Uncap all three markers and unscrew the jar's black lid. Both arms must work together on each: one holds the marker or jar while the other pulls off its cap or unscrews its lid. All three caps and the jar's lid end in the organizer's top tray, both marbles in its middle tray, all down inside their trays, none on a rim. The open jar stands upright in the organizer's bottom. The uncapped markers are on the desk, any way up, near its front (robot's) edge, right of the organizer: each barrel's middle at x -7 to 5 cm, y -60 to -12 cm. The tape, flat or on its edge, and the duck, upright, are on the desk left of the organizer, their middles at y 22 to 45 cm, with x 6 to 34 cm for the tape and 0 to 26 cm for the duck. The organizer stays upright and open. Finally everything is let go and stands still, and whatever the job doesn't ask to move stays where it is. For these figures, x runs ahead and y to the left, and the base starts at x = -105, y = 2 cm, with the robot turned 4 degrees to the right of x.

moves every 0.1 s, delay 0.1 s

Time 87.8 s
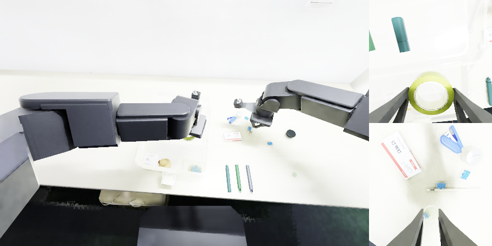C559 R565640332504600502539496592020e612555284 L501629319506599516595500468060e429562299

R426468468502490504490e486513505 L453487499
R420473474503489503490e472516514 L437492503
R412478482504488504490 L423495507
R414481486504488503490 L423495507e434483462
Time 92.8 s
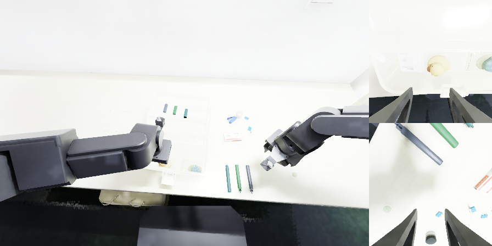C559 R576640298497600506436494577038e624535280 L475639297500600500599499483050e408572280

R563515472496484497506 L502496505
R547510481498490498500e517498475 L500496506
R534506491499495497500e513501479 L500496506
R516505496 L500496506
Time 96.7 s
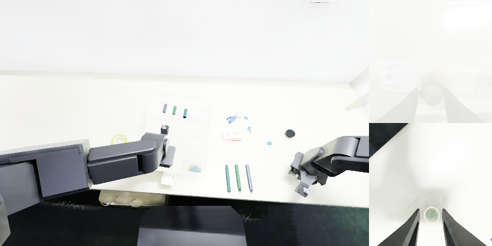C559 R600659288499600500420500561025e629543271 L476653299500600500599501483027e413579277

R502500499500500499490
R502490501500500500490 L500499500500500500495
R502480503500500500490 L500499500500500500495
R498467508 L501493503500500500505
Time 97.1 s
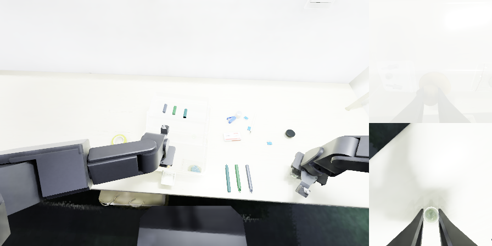C559 R600658288500600499420501560020e629542271 L476653299500600500599501483017e413578277

R494459510502499501490 L501487506
R471465512502496502490 L502476509
R451474514502494502490 L503467512
R429481516502491503490 L505461510502502499500
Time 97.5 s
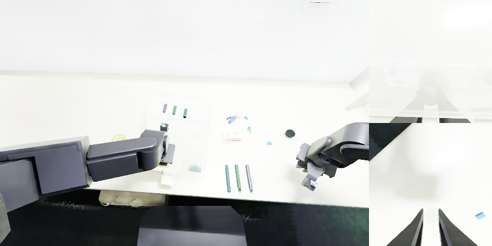C559 R598646291504600500420503559020e631536271 L476649299499600498599500485017e413577279

R418481520502489504490 L502460504
R418480522503488504490 L493463502502502499500
R423480521503489503490e465518531 L487465503503502499500
R425481519502490502490e461519530 L466478502
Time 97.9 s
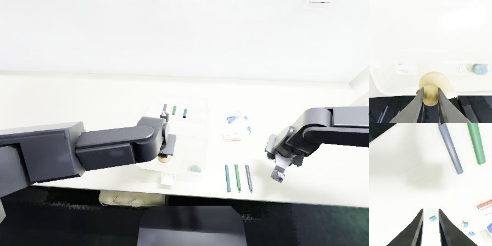C559 R572641299504600503413502549020e620541283 L477635301501600498599499484017e410570283

R423482518502490503490 L452487503
R425486514501489502490 L433495501
R429486517502491501490 L427498500
R431485521502492500490 L427505497
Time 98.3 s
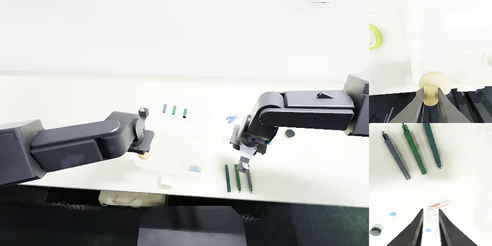C559 R543635305502600506407500536020e602547296 L458632302501600500598499482017e394561275

R431483523502492500490 L427509499
R431481525503492500490e432481532 L435518501500497503500
R433482524503492500490e429472529 L441524502500496504500
R445485524504492498490 L461527500499497503500
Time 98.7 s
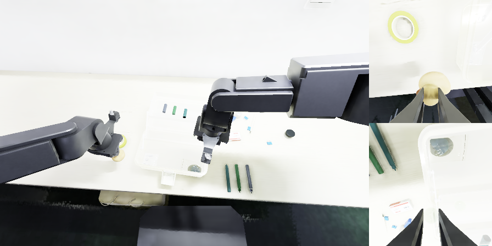C559 R515629311500600507403498524020e578547306 L435636301503600501598498481017e381553262

R453490520503494498490 L471528500499497503500
R472505513502497498490 L482528500
R485514513502498498490e469490503 L488529500
R499523508e481496501 L496526500e508517498
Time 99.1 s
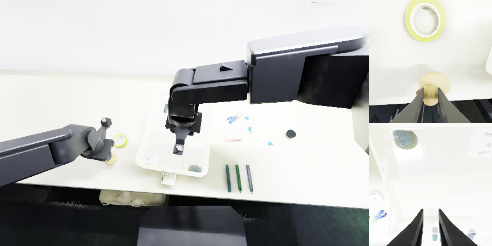C559 R503628316499600509401498515020e565542312 L433647300500600501599500484017e387555258

R507524511502500497490 L501523499e509517499
R504521506 L499513499
R503519502 L496505502
R502514496 L497501502
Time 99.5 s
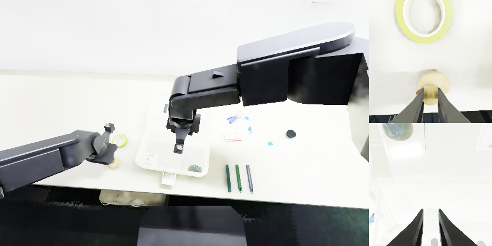C559 R504636321500599512401499515020e560541312 L433654299500600500599500485017e390559257

R501508495 L498500502
R500503496 L499500502
R500503496 L499500502
R500503496 L499500502
R500503496
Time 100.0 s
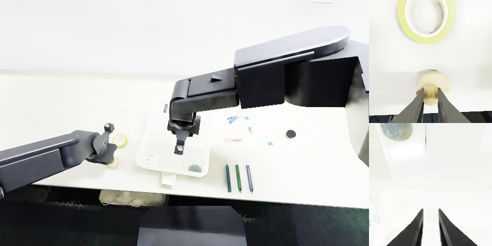C559 R505638321501599511401499515020e560543312 L433654300500600500599500485017e390559257

R500502496
R500501497
hold
hold
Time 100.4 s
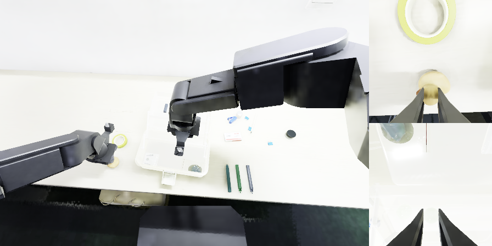C559 R505638320501599511401500515020e559543311 L433654300500600500599500485017e390559257

hold
R500500499500500500514 L500500500500500500535
R500500499500500500513 L500499500500500500535
R499490499500500500510 L500499500500500500524
R498480500 L500499500500500500505
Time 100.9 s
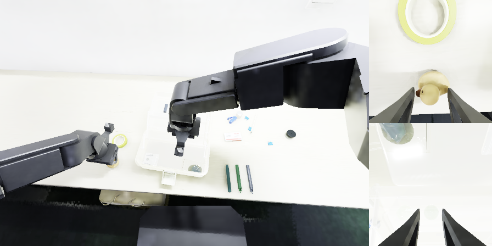C559 R505639320502599511401500515031e560543312 L433654300500600500599500485048e390559257

R497467501500502501500 L500489501
R500458505501504502500 L499479503
R517464507502515503500 L503463506502502499500
R538477504502526503500 L505450509504504498500
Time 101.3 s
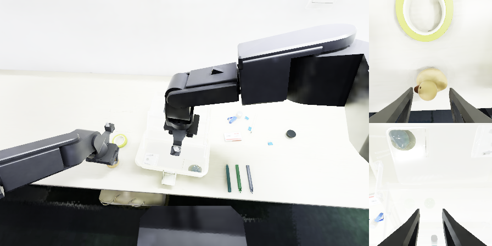C559 R504629317503599510402501520031e564542311 L434652299500600498599500485050e389558257

R556494497500536504500e574518485 L523456506511511494500
R564503488498541503500e575511480 L544469502516517490500
R569500495500540501500 L567478492518524485500
R567501493499540503500 L576482487520527484500e504515492
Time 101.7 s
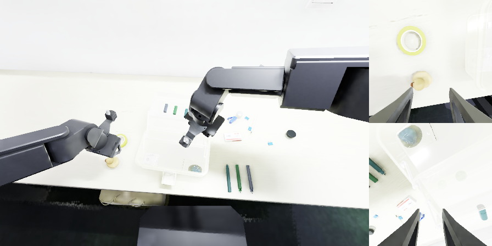C559 R524625317504599510425496566031e588547306 L443637306509598517595497469050e387554256

R566504494499540503505 L579485482519528484500e508521494
R565505497499540503505 L585486482518528482500
R565507504500541503507 L582481488520528482500
R567509508500541502505 L578483488520528484500
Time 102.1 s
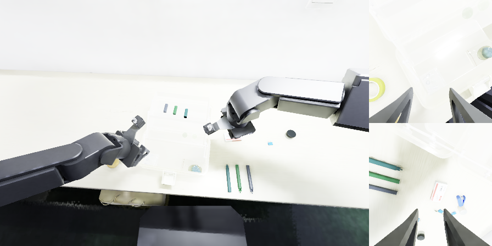C559 R548629317505600507475495597035e613550293 L473631304539584538575496433050e390561256

R568511510499542502507 L577485487520528484500
R569513514500542502506 L577485490520527484500e529527515
R573514516500543501508 L571488496521525486500e533526517
R575514515500544501506 L569490497520524486500
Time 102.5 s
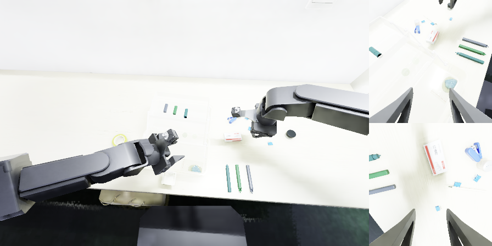C559 R571634321502600504532496595044e627550280 L505624300572558538541509409050e400570262

R576514516500544500508 L564492497518523488505
R576515515499544500506 L558492500518521489505
R573513515500541500507e510506479 L540496501513514493500
R572512514500539500505e507508482 L524502501507508497500
